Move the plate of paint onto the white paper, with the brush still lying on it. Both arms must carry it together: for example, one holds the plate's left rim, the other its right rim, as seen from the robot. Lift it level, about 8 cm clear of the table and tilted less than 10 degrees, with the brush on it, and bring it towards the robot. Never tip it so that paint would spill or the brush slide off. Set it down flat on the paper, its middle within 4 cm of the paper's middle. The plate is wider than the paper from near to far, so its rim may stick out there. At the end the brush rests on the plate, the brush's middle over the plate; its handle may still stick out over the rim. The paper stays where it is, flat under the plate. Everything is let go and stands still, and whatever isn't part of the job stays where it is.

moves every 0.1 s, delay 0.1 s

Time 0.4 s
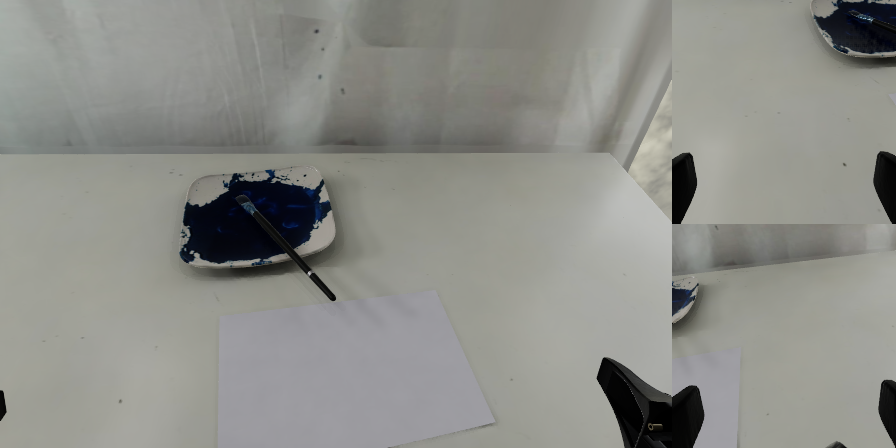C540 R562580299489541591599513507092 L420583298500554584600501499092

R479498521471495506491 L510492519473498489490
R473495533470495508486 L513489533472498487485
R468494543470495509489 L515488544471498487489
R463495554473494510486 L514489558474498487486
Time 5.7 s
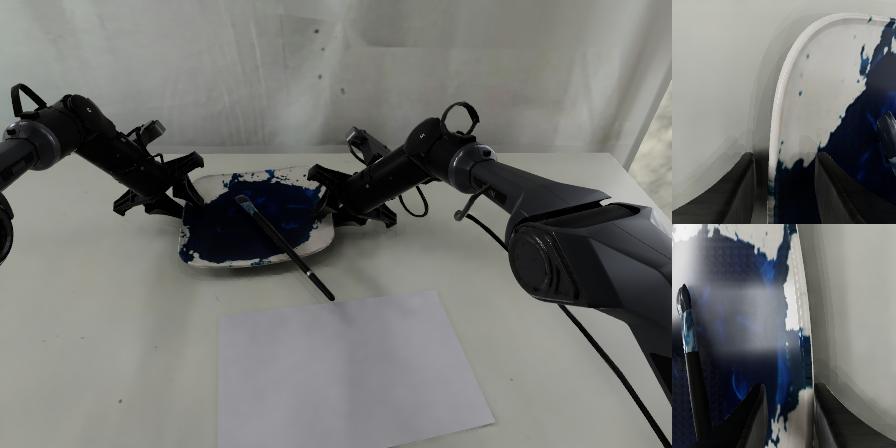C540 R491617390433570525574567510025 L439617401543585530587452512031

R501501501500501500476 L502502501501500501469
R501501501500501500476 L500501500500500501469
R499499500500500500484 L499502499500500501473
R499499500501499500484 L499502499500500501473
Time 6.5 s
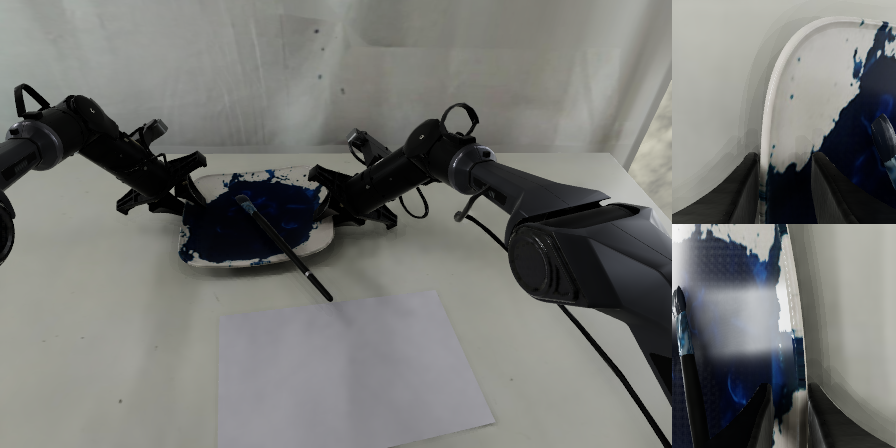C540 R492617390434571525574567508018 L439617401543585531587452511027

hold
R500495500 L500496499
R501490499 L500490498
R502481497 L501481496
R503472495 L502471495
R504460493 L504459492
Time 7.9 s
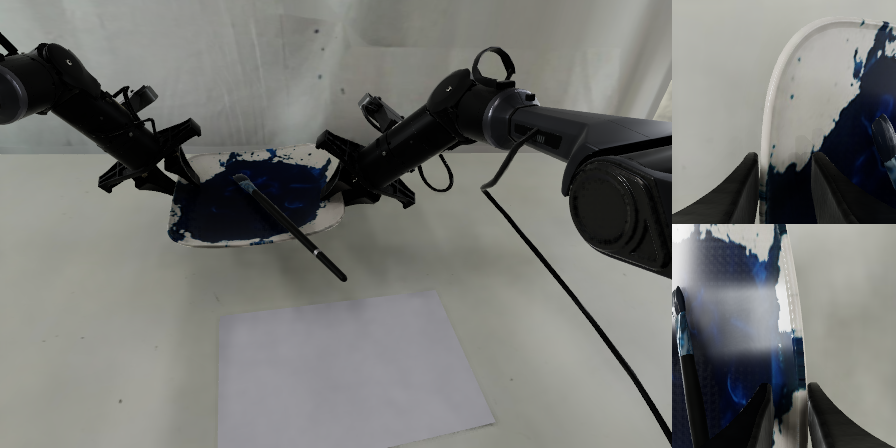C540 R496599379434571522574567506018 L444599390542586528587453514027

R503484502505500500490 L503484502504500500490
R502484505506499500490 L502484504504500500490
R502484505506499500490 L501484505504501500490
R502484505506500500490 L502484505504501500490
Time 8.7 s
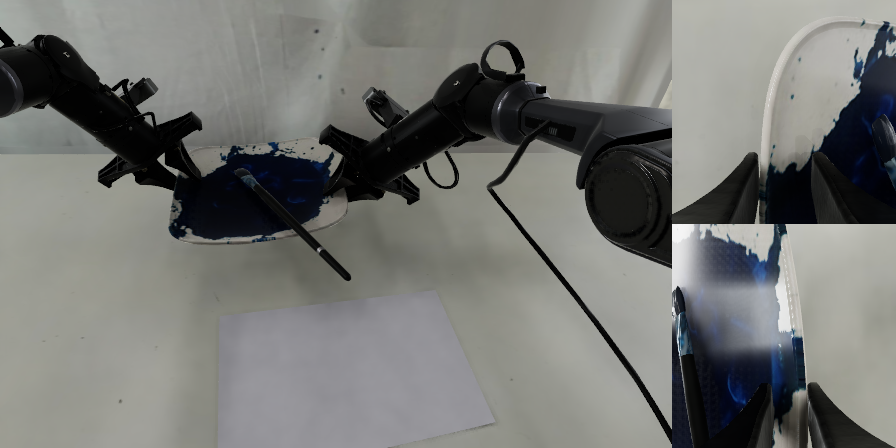C540 R497596379434571525574567508018 L445595390542586530587453513027

R500497500
hold
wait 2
R503500493 L503500493
R506500488 L506501487
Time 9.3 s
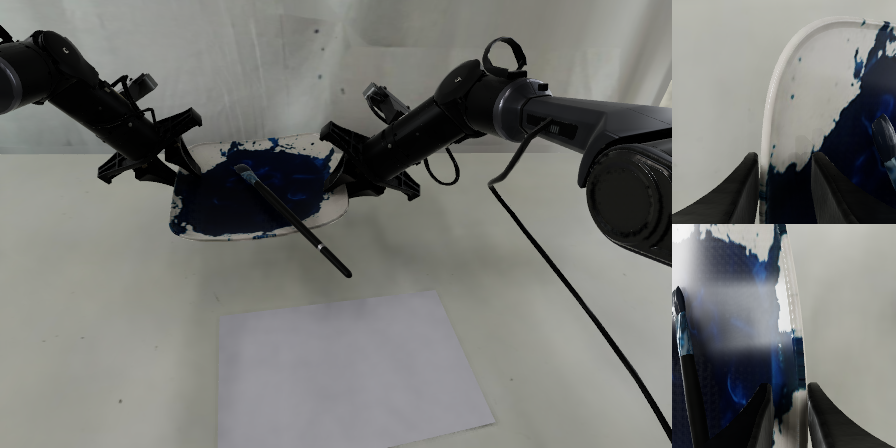C540 R497595379433570525574567508018 L445594390542585531587453513027

R512502476 L512503476
R517504468 L516504468
R523505457 L522505458
R526504451 L525505451
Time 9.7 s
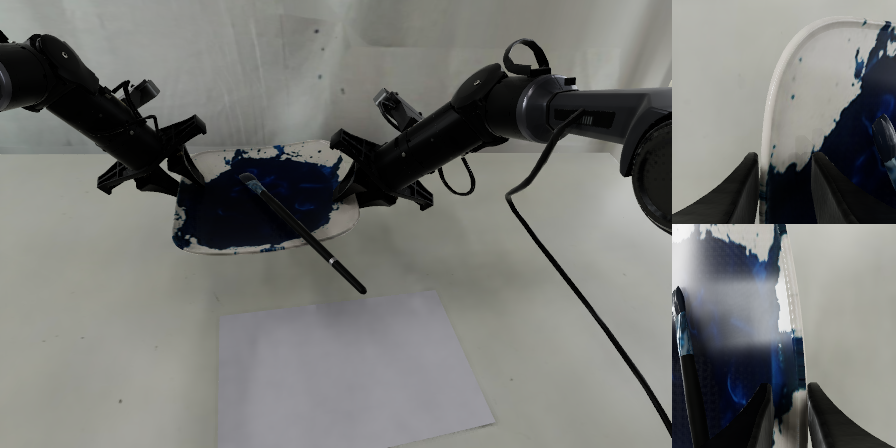C540 R502594369433571524574567508018 L450594379542586530587453514027

R528504447501499500490 L527505447
R529504446 L527506446501500500490
R529505445 L527506445
R529506444 L527508444
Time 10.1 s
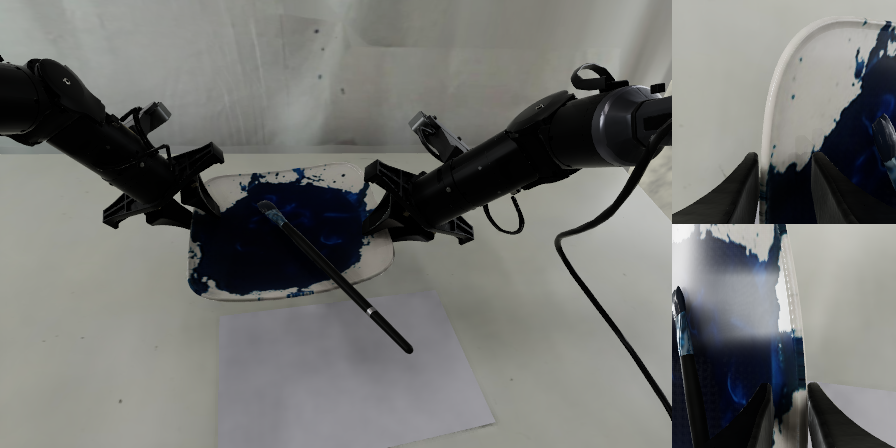C540 R512594350433571524574567509018 L459593361542586531587453514027

R528508444499499500490 L527510444
R528509444 L526512444
R526519447 L524522447499500500490
R524529449 L523531449
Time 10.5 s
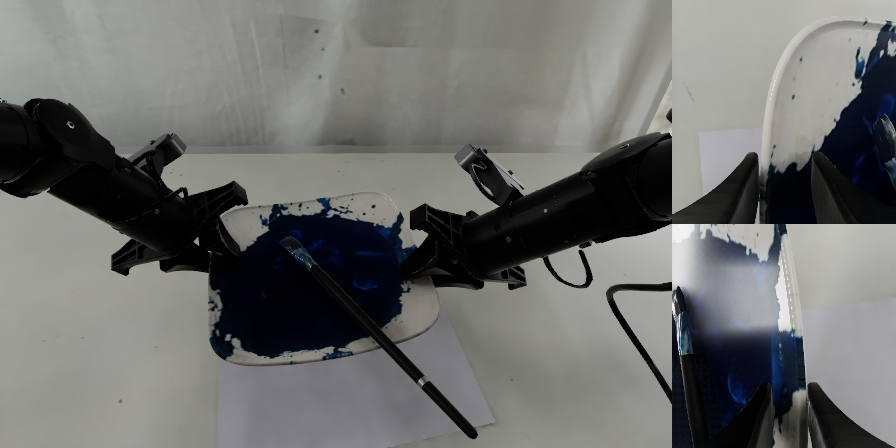C540 R522595332434571525574566510018 L469594342542585532587452514027

R516539464 L514541465
R509544479 L506547480
R503541491 L500544493
R501540494 L497543496
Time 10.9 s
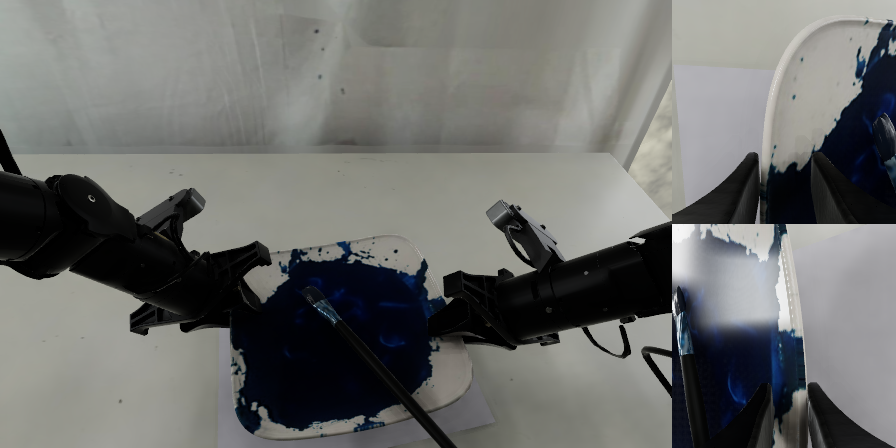C540 R526605324434570526575565513018 L473605334543584532586451514026

R500534494496501501490 L497537496
R499529493496500501490 L496532496499501503490
R499523492496501501490 L496526496499500503490
R499520492496501501490 L496522495499500503490
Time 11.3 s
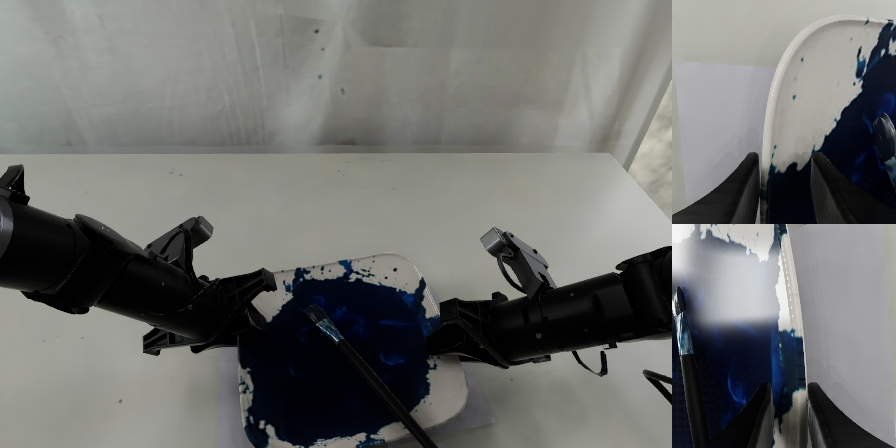C540 R527612325434570526575565513018 L474612334543584533586450514026

R499518491495501501490 L496519495498500503490
R499516491495501501490 L496518494498501503490
R499514490494501501490 L496516494498500503490
R499512490495501501490 L496514494498501503490
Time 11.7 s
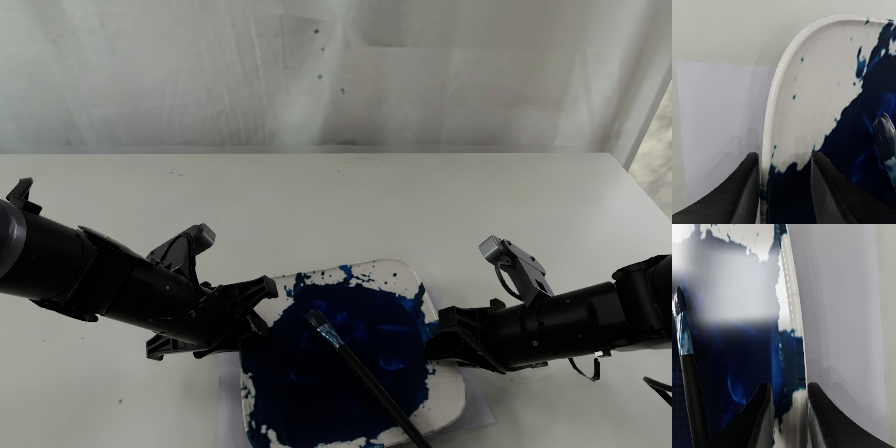C540 R527614325434570527575565514018 L474614334543584533586450513026

R499511490495501501490 L495513494498501503490
R499511490494501502490 L495512494498500503490
R499511490494501502490 L495512494498500503490
R499509491495501501490 L496512495498501503490
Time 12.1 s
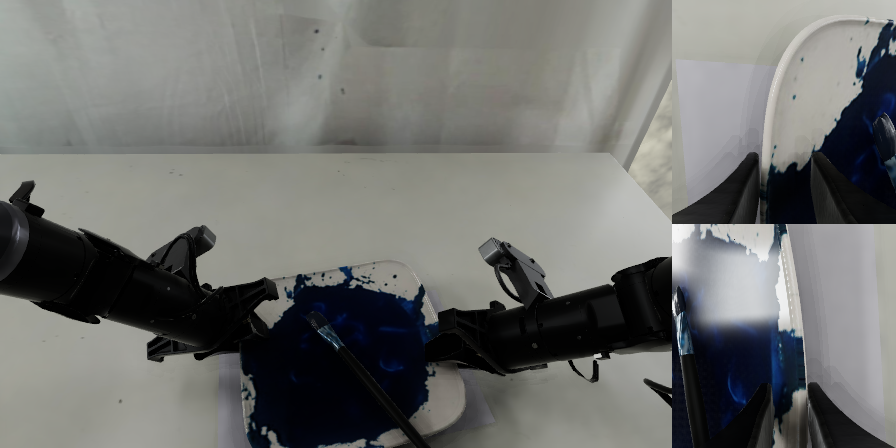C540 R527616324434570526575565513018 L474615334543584532586451514026

R499506493496501501490 L496509497
R499503496 L496505499
R499502497 L496505500
R499502497 L497504500
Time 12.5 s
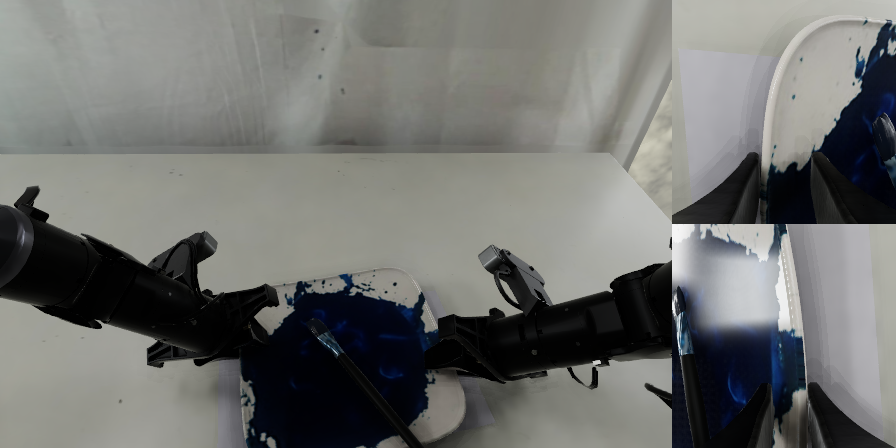C540 R527617323434571525574566511018 L474616333543585532586451514026

R499502497 L497504499
R499501498 L497504499
R500501498 L497503499
L497503499
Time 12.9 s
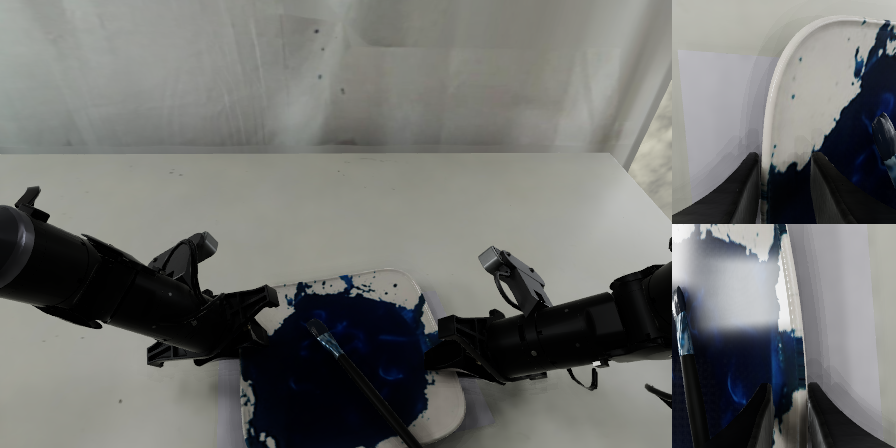C540 R527617323434571525574566510018 L474616333543585532586451513026

L497503499
L498503500
L498503500
L498502500
R500500499500500500514 L498502500500499501514
R500500499500500500508 L498502500500499500508
R500500500500500500505 L498502500499499500505
L501500498
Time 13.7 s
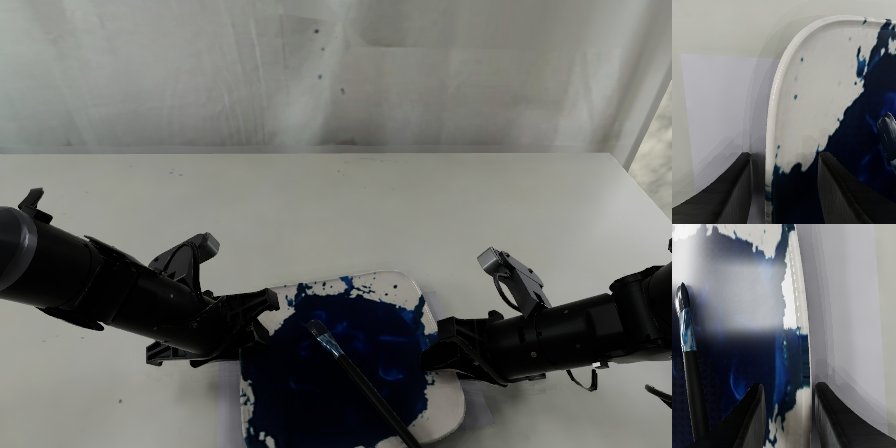C540 R526617323433570524574566512026 L473617333541585532588453510034

L501500498498498498500
L501500498498498498500
R503499500499501500504 L500497497498498498504
R504497500 L499494496498497498500
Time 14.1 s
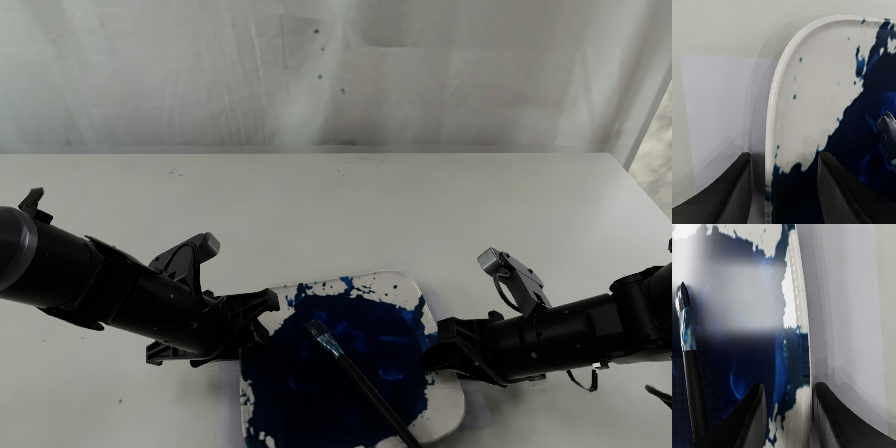C540 R526617322433570524574567511027 L473617333541585532588454510034

R508492498500501500513 L496488494498497498514
R513488496500500499511 L493483492498497497512
R521482495500501499516 L490474489498498497507
R525475494500501500512 L488466487498498496500
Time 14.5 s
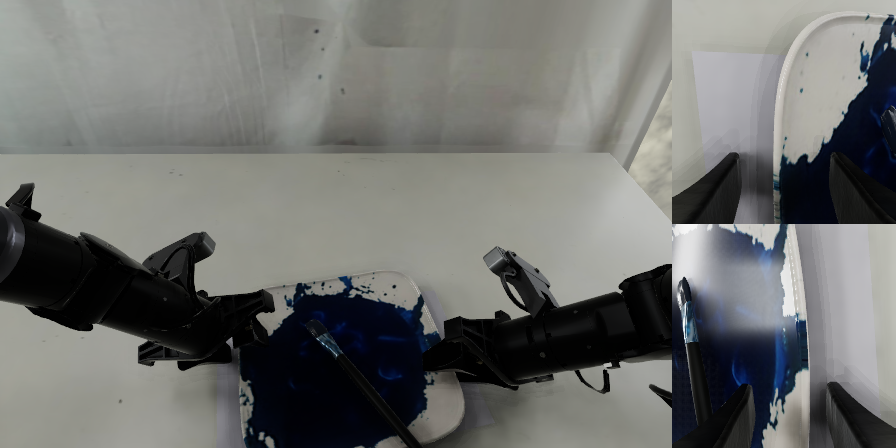C540 R529614321433571523574566511044 L470615331539587532589456511047

R525469494501501501516 L489459487498498495512
R524468492501501501511 L493454487498499494511
R516473494501500501505 L499459489498499493506
R510479496 L502467489497499494500
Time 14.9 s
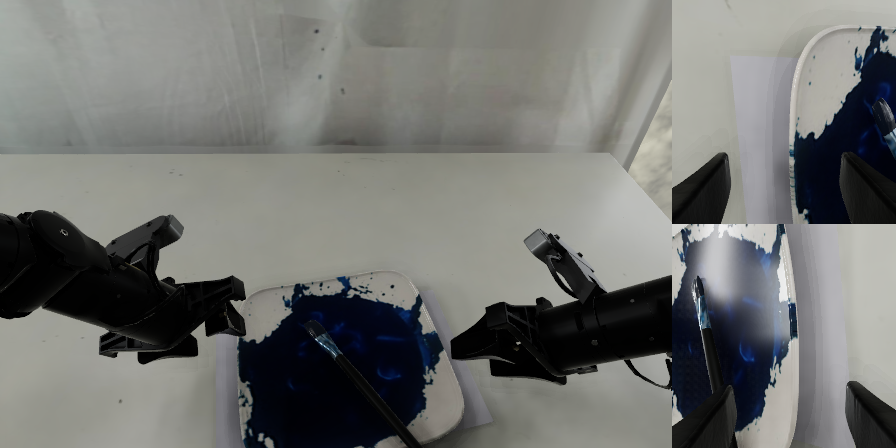C540 R537605318433571523574566511060 L464605329537587533589457512059

R505486499 L505478492498500495500
R503490503 L506483493498500495500
R502492505 L507485496498499494500
R502493506 L507485496498499494500
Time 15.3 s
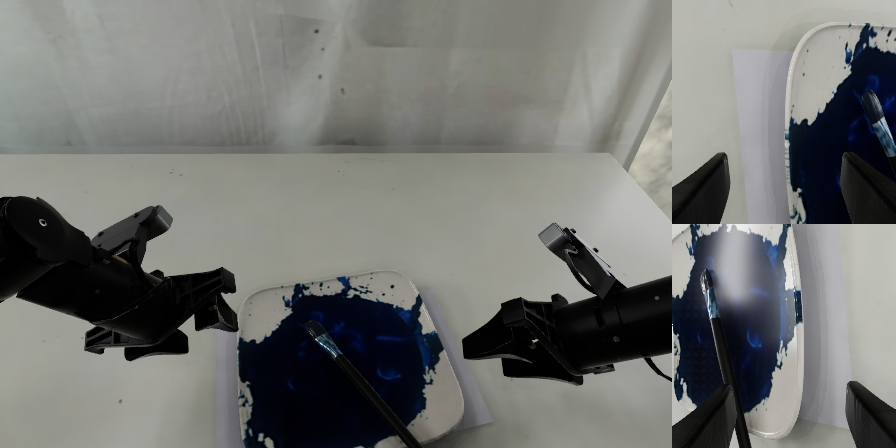C540 R537604317433571522574567510060 L464603328537587532590457512059

R502493506 L507486496498499494500
R502493506 L508486496498499494500
R502494505 L507488496498500495500
R501496504 L505492499499499497500
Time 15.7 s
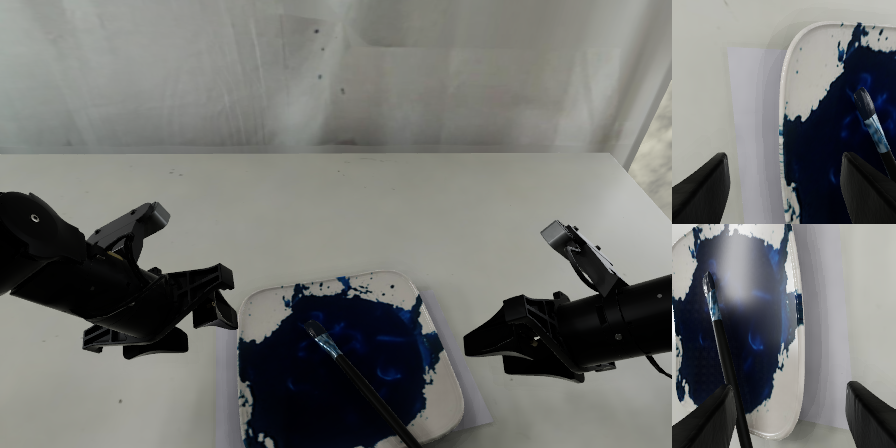C540 R538603317433570523574567511060 L464601327540586531588455512059

R500498502 L503494501
L501497502
L501499501
hold
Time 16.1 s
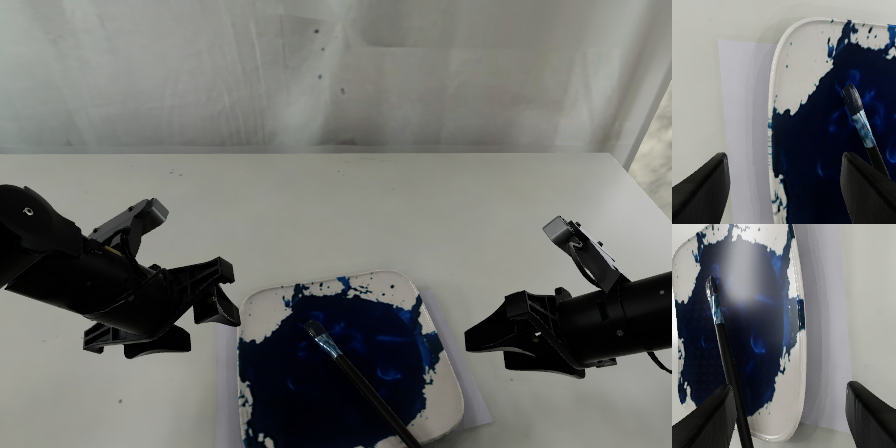C540 R538602318433570524574567511060 L465600326541586531587453514059

hold
hold
hold
hold
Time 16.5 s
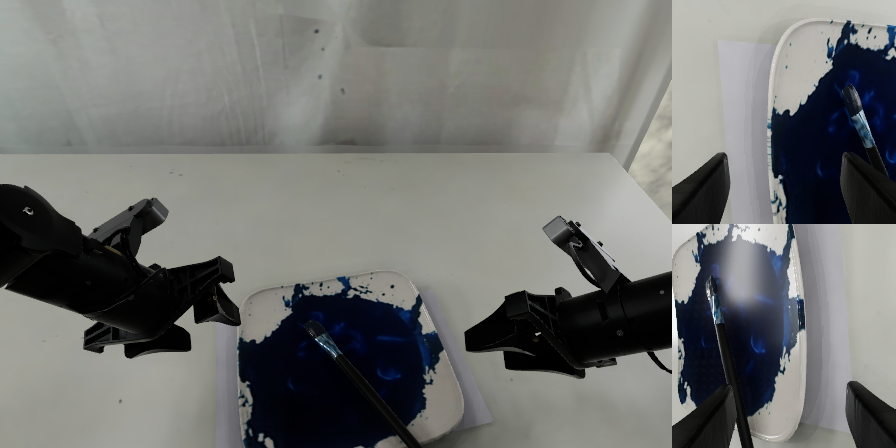C540 R538602318433570524574567511060 L465600327541586531587453514059

hold
hold
hold
hold
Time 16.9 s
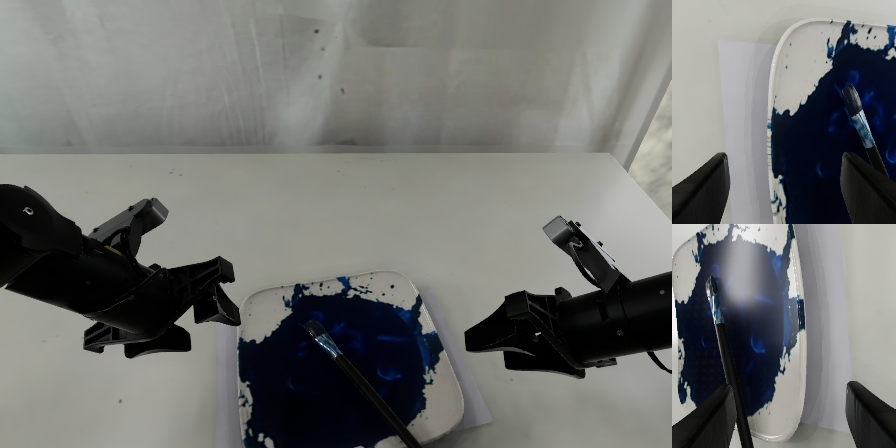C540 R538602318433570524574567511060 L465600327541586531587453514059

hold
hold
hold
hold
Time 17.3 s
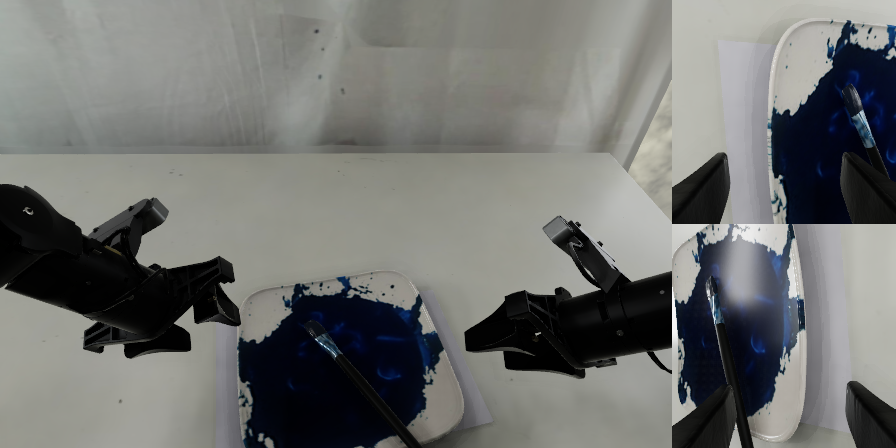C540 R538602318433570524574567511060 L465600327541586531587453514059

done
